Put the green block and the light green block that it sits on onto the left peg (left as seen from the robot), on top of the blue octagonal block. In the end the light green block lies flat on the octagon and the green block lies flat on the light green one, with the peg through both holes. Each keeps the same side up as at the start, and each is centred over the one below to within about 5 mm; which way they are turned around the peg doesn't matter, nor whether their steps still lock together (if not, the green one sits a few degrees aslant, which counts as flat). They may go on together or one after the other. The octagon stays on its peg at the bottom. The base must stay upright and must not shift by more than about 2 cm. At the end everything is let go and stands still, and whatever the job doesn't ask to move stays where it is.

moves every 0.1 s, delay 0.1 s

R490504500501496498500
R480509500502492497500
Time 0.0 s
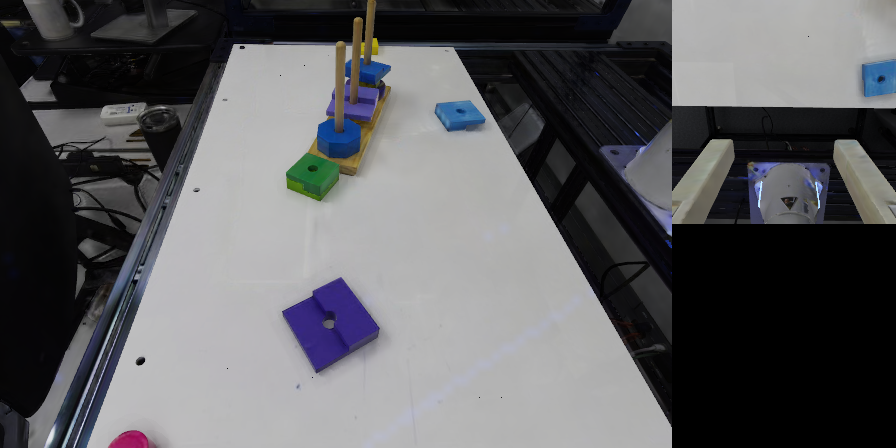C547 R564527362505600501496499600077e679447369

R467515500503486495500
R456519500505483493500
R454519500505482492500
R451521500506481491500
R449522500506481491500
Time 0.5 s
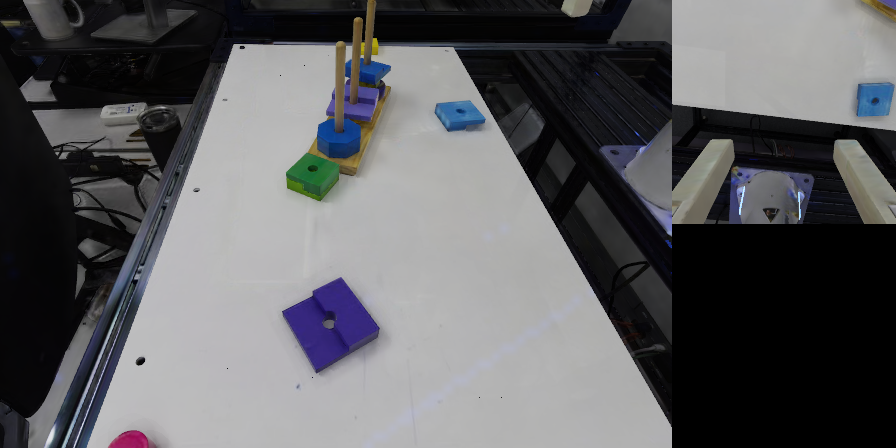C547 R555533362509599505481497598077e666442368

R453519500505482492500
R453520500505481493500
R453521500505480493500
R456520501505481494500
R455522500506481493500
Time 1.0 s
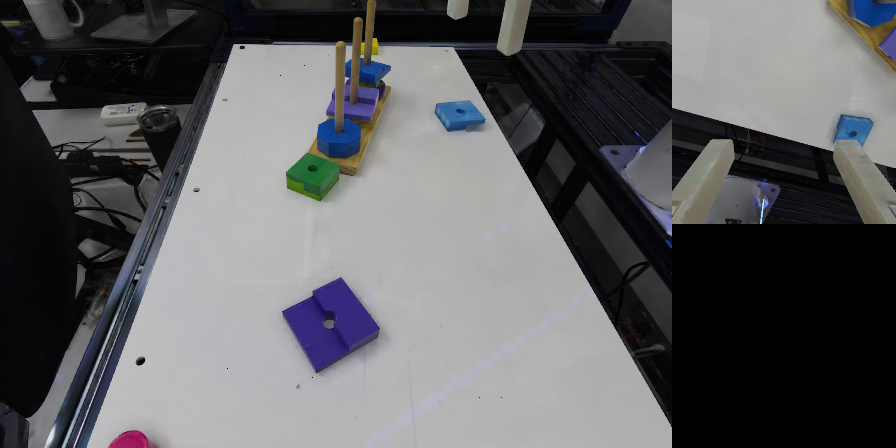C547 R541542362517598513460495592077e642437367

R454524500506481493500
R456523500505482493500
R455525500505481493500
R454527500505480493500
R457525500505482494500
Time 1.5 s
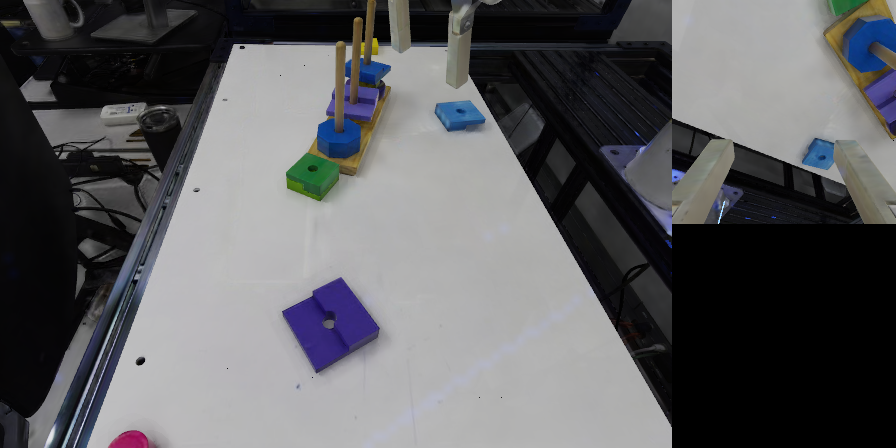C547 R528552362521595522441494581077e621438365

R456527499505481494500
R456528500505481493500
R458526500505482494500
R458528500505481494500
R457530500505480493500
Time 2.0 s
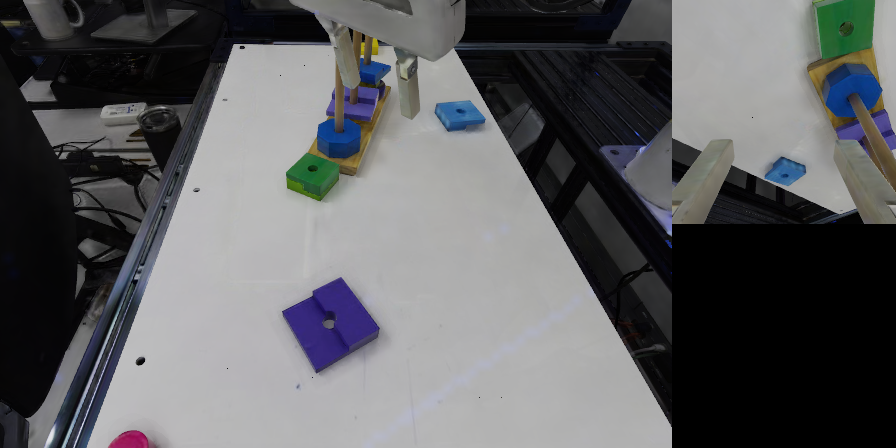C547 R515563362523592532425496566077e603445362

R460528500505482493500
R460530500504485495500
R461530500503489496500
R463528500503491497500
R470519501502494498500
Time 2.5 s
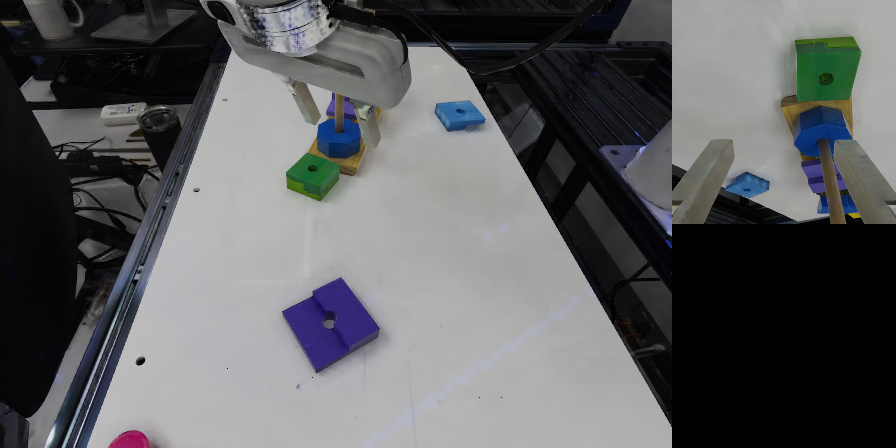C547 R504575362523589539415499553077e589454359

R474516500502495499500
R477513501502496500500
R479511501502496500500
R481510501502497500500
R482509502502497500500
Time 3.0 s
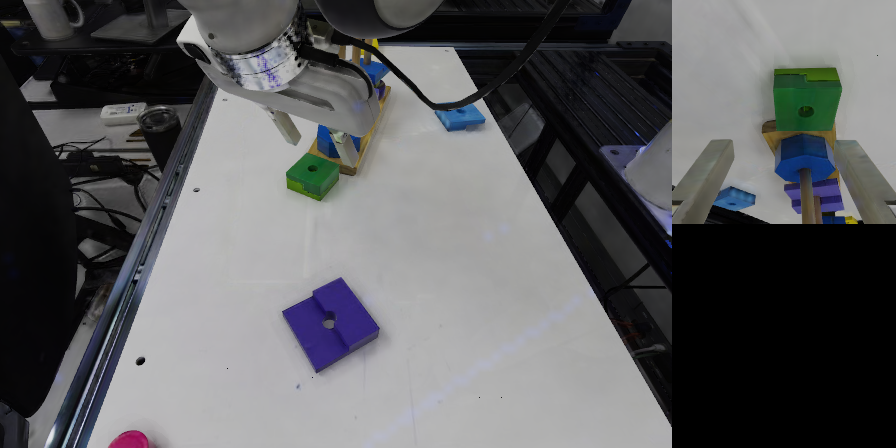C547 R498582361524589540414500551077e582460358

R484508502502497501500
R484507502502497501500
R485507502502497501500
R485507503502497501500
R486505503502497501500
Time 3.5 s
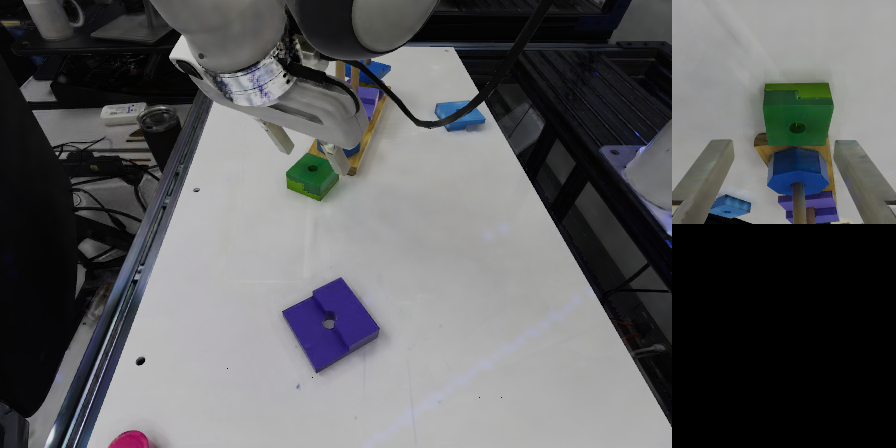C547 R495586361524588540414500551077e579463358

R487503503502497501500
R488501503502497501500
R489499503501497501500
R490498503501497501500
R491498503501497501500
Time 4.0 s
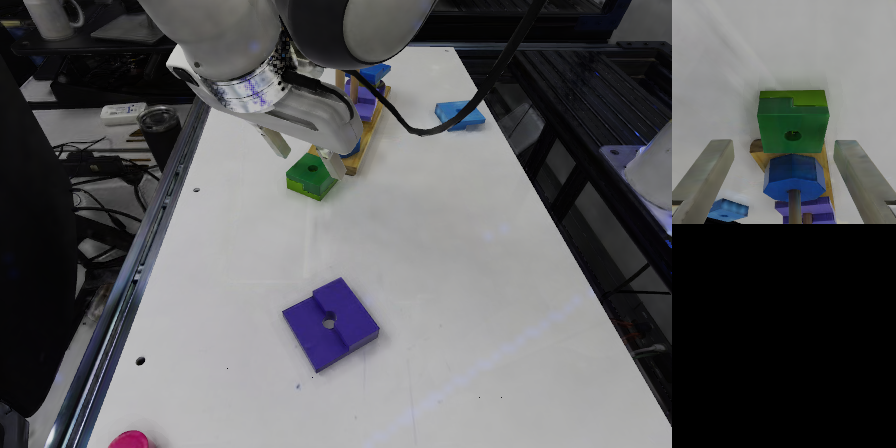C547 R494587361524588540414500550077e577465358

R491499503502497501500
R492499503502497501500
R492499503502497501500
R492499503502497501500
R492499503502497501500
R492499503502497501500
R493499502
R494499501
R496500501
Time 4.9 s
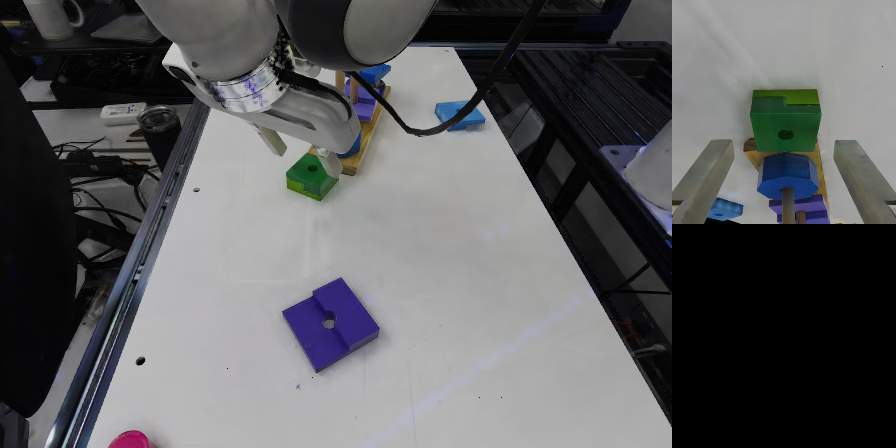C547 R493587361522588542413499549077e577465357

R498500501
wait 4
R502505503
R505510506
R505515507
R506519506
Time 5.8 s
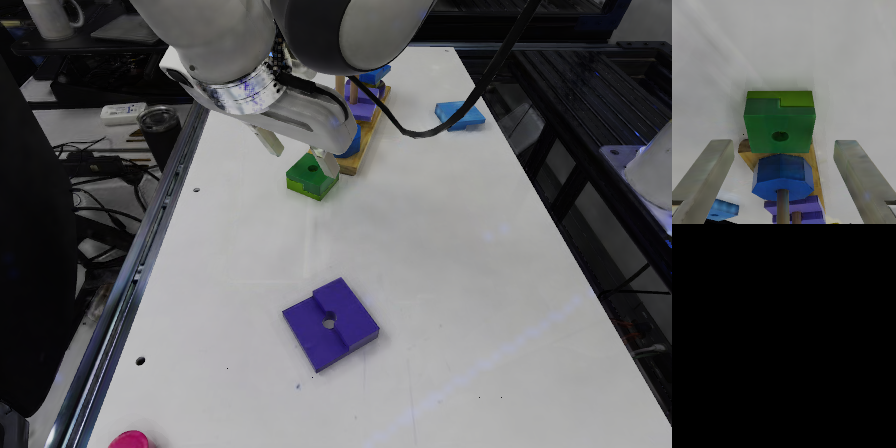C547 R492588362522588543412498548077e577466357

R506521504
R506520502
R506517501
R505514501
R505509501
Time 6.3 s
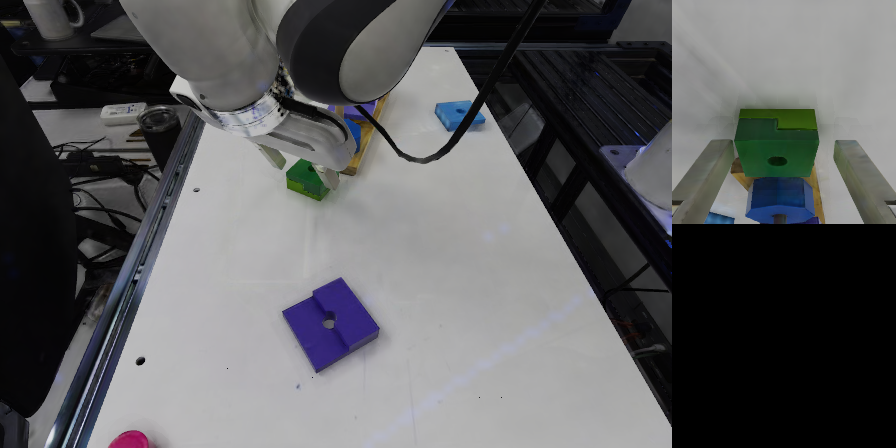C547 R492595363522588543412499547077e574469357

R505508501
R504508501
R504509500
R504509500
R504507500
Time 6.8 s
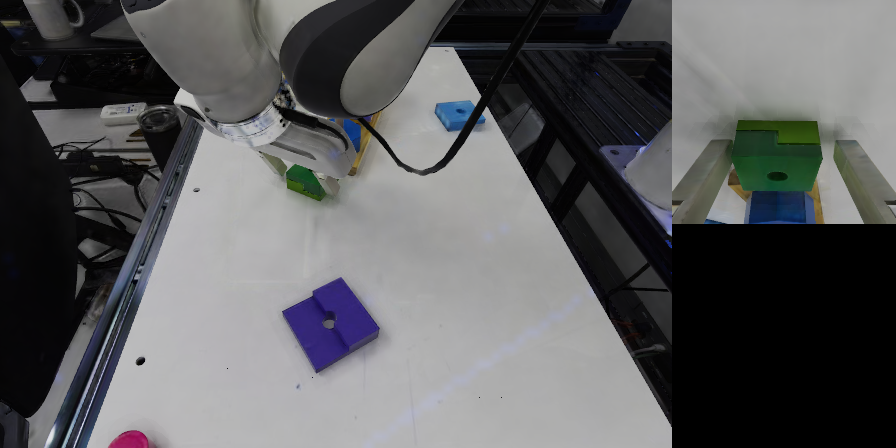C547 R492598363522588543412500547077e573470357

R504504501
R504502501
R503500500
R503500500
R503500500
R503500500
R503500500
R504500500
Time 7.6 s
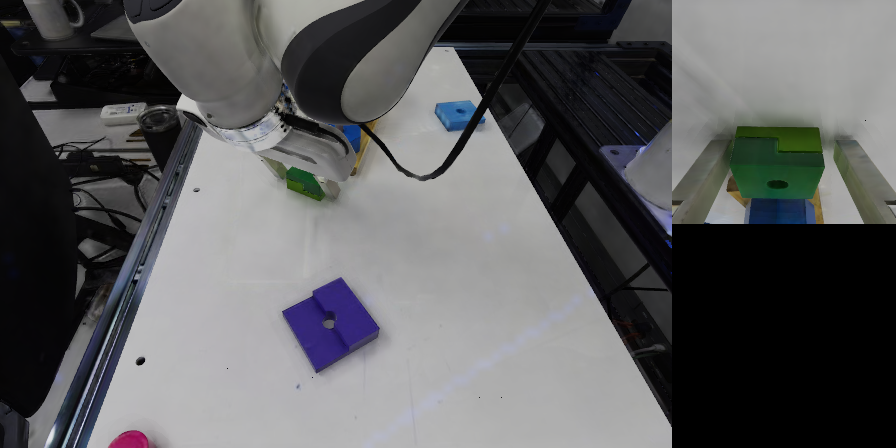C547 R492599364522588542411500547077e573471357

R504500500
R504500500
R504500500
R504500500
R504500500
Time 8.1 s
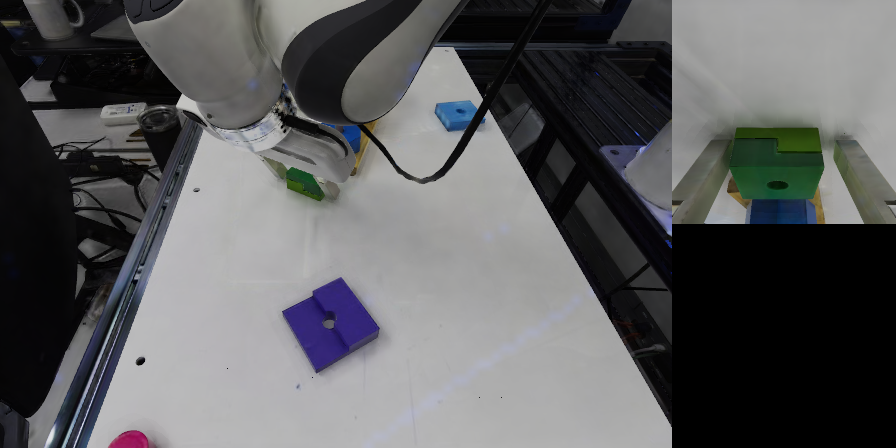C547 R492599364522588543412499548077e573471357

R504500500
R503499500
R502498500
R502498500
R502498500499501500460
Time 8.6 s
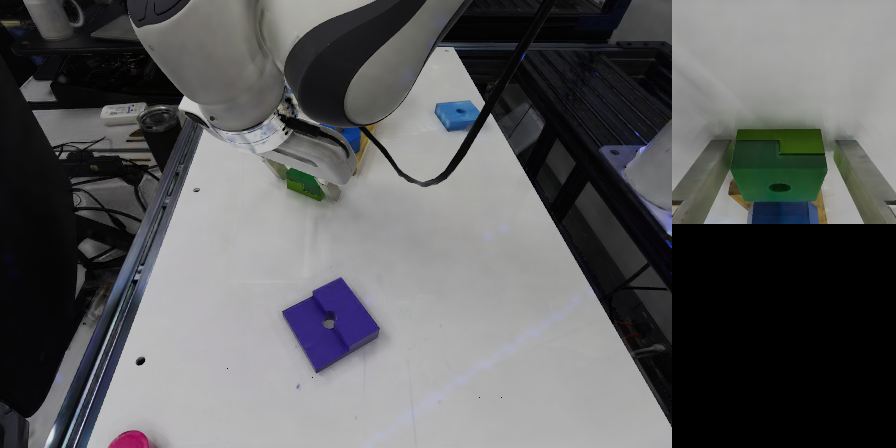C547 R493600364522588543412499548077e573471357

R502498500499501500460
R502498500499501500460
R502498500499500500460
R502498500499500499460
R502498500499500499460
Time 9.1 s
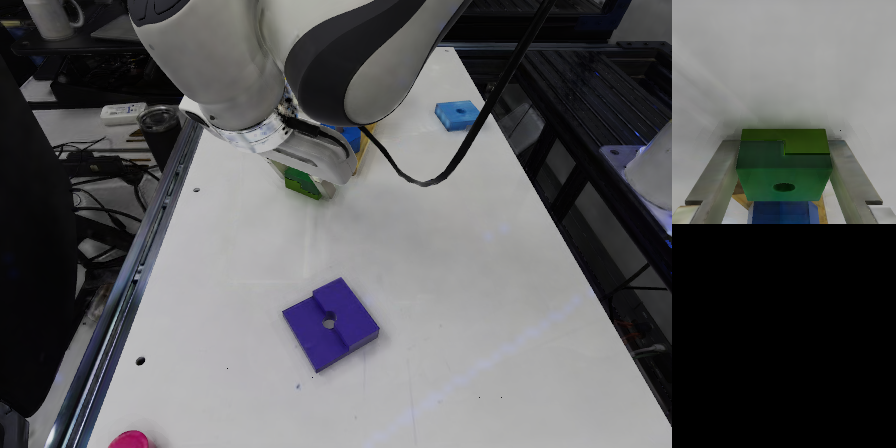C547 R493599364522588543412498548059e573470357

R502490500
R502483500
R503466501
R504451501
R508435503
R510424504
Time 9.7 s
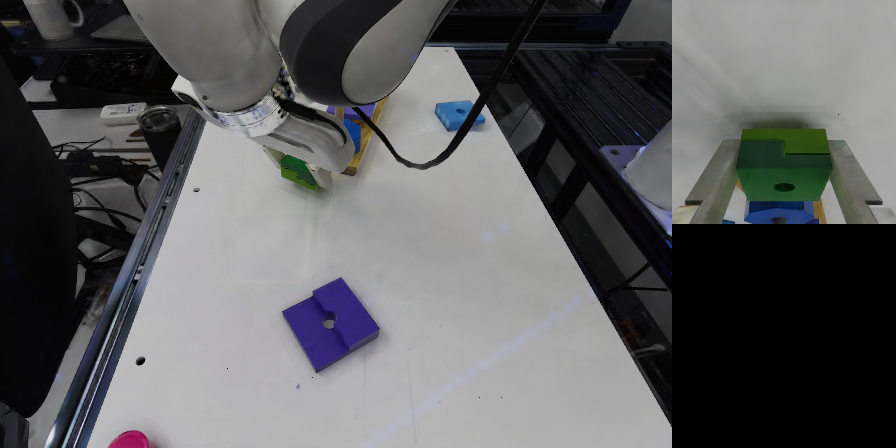C547 R491593364521588543413496549059e575467357

R513420507498499497490
R516420508497499497490
R518423509496499496490
R520426510496499496490
R521429512495499496490
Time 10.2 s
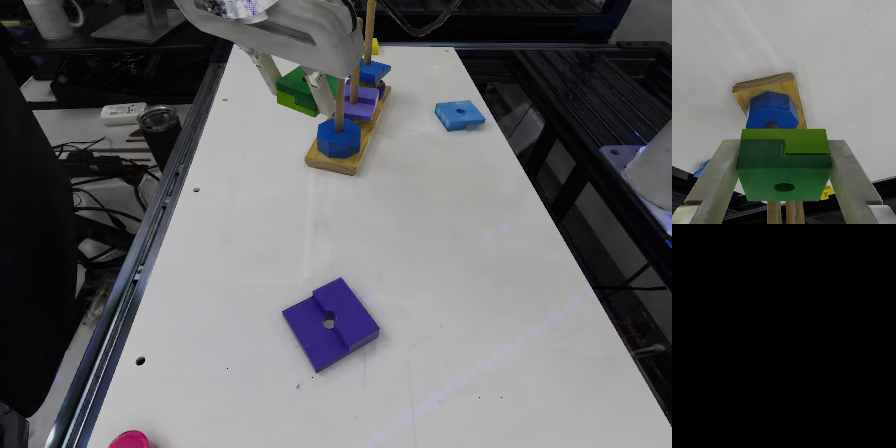C547 R492564369519587545413494549059e586456360

R522431513495499496490
R526446519494499496490
R528462523494499496490
R527477521494499495490
R522498513494499495490
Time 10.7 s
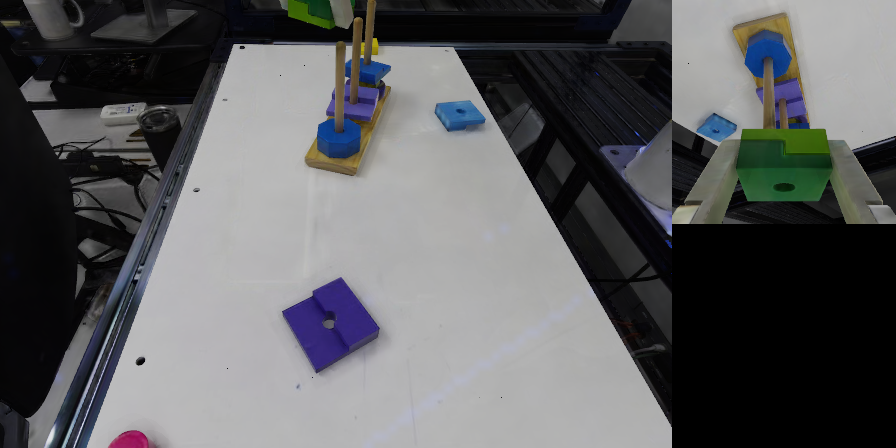C547 R498542379519587546413493549059e597448363

R516511504495499496490
R511518497495498496490
R506519495495498497490
R503516495495499498490
R501512496495499499490
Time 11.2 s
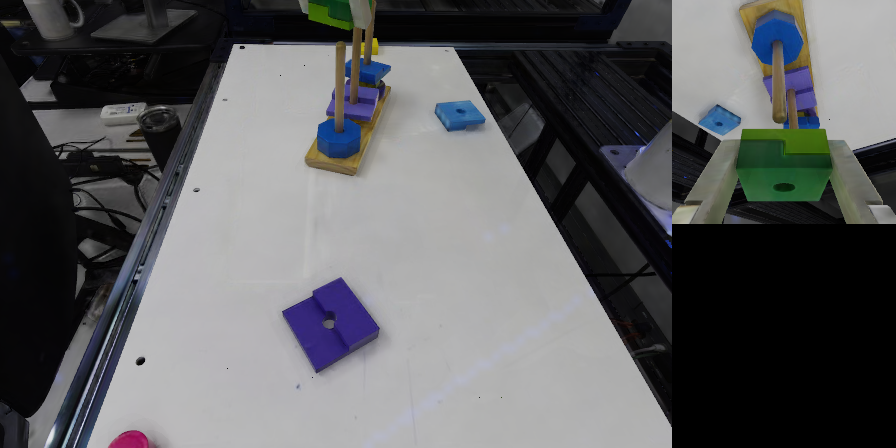C547 R503546382521587545413496549059e600446364

R500511497495500499490
R499510497496500499490
R499510497496500499490
R498510497496500499490
R498508496496500499490
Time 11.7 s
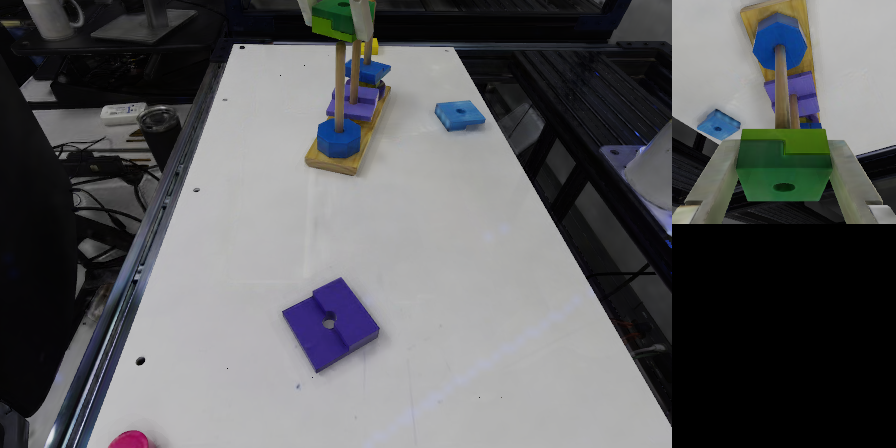C547 R504550383521587545412496548059e600446364

R497506496496500498490
R497504496496500498490
R496503496496500499490
R496502496496500499490
R496502496497500499490
R497502496497500498490
R497502496497500498490
R497502496497500498490
R497502496497500498490
R497502496497500498490
R497502496497500498490
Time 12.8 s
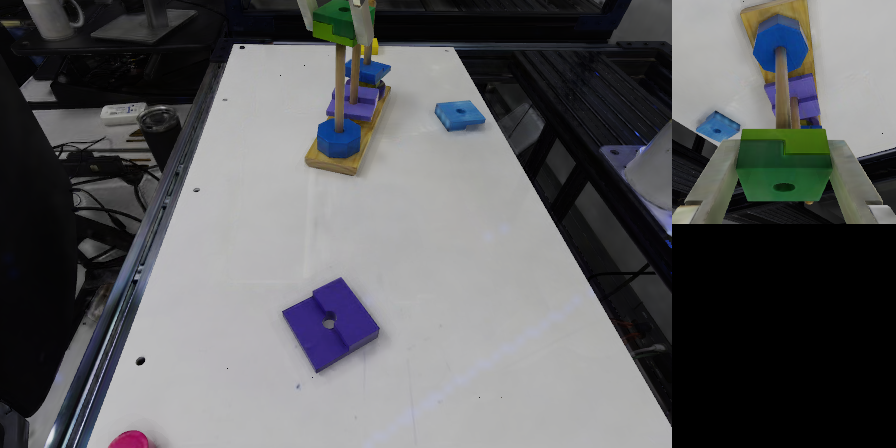C547 R504551383521587544412497548059e599446364

R497501496497500499490
R496500497497500499490
R497499498
R497498498
R498498498
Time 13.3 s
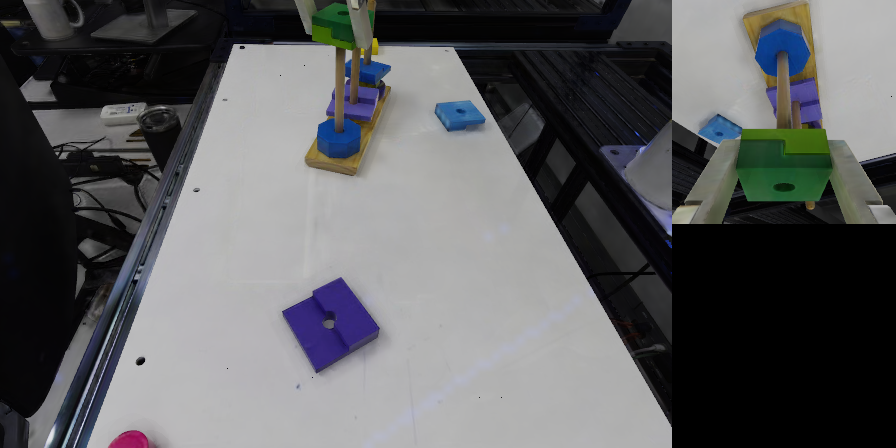C547 R503552382522588543413498549059e599447364

R498498498
R499499498
R499499498
R499499498
R499499498
R499498498
R499498499
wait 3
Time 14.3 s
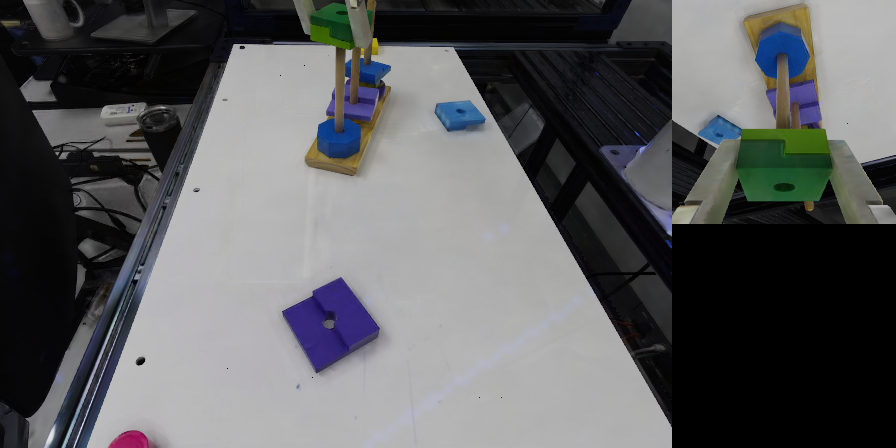C547 R503552382522588542412499548059e599447364

hold
hold
hold
hold
R500501500
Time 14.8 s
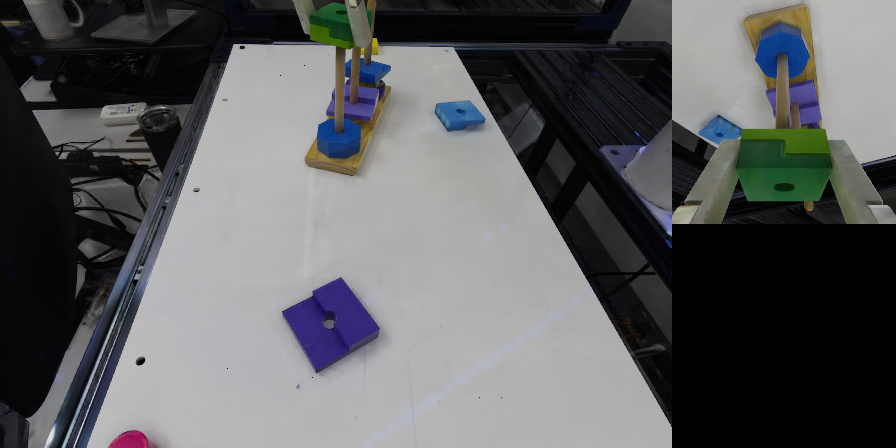C547 R503551382522588542412499548059e598447364

R500503500
R500504500
R500505500
R499507500
R499508500
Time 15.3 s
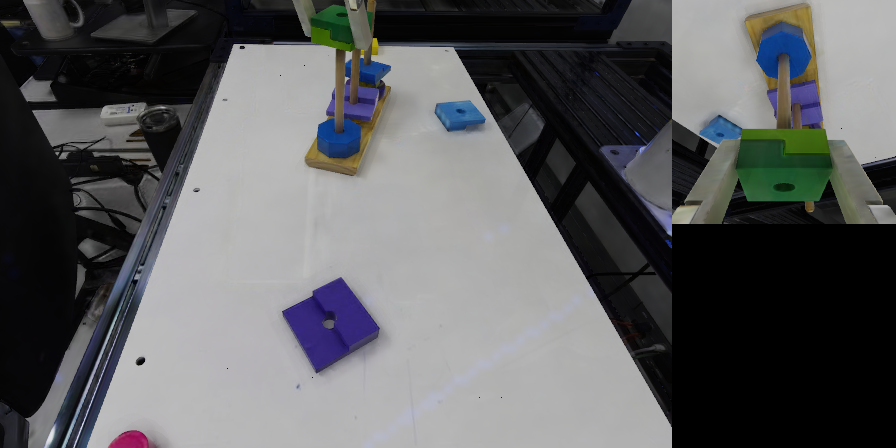C547 R503552382523588542412500548059e598447364

R498510500
R497511500
R497512500
R497513500
R497514501
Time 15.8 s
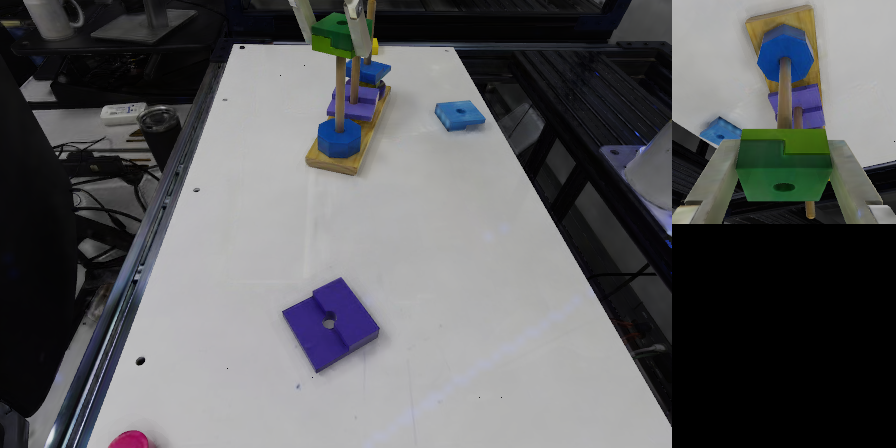C547 R503555382524588542412501548059e596448364

R496513501
R497513500
R497513500
R497513500501501503490
R497513501501501503490
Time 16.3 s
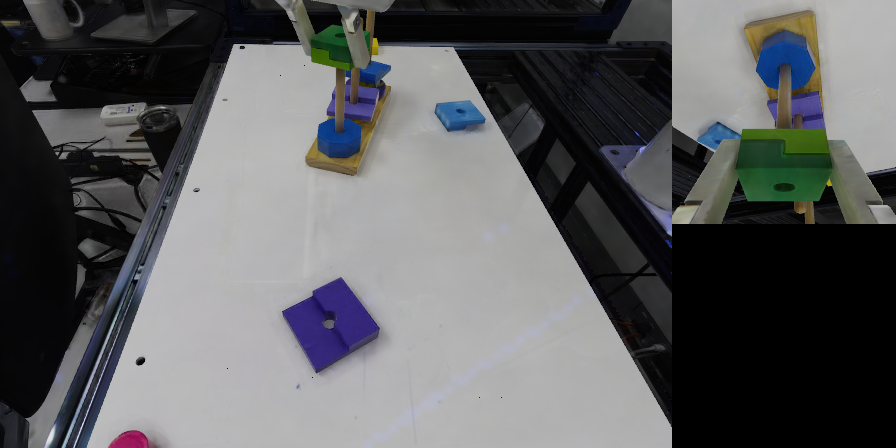C547 R503559382525588541412502548059e595449364

R497513501501501503490
R497511501501501504490
R497511501501501504490
R497511501501501504490
R498512501501501504490
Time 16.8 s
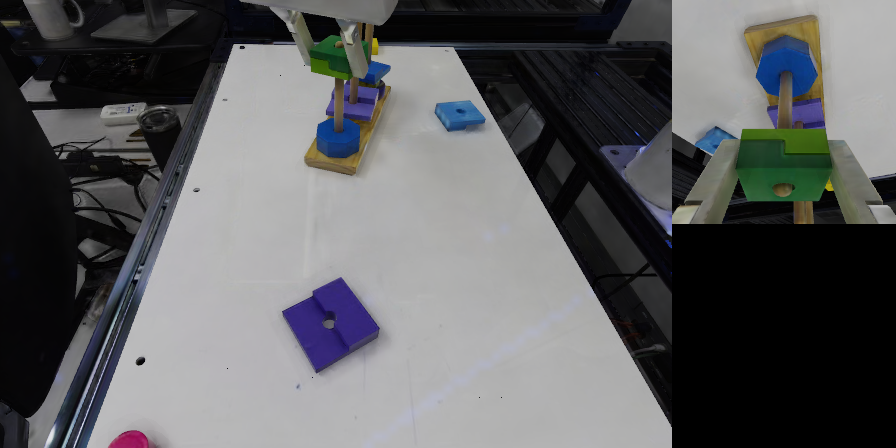C547 R503562382525588541412503547059e593450364

R498513501501501504490
R498514501501501504490
R498514501501501504490
R499514501501502504490
R499514501502502504490
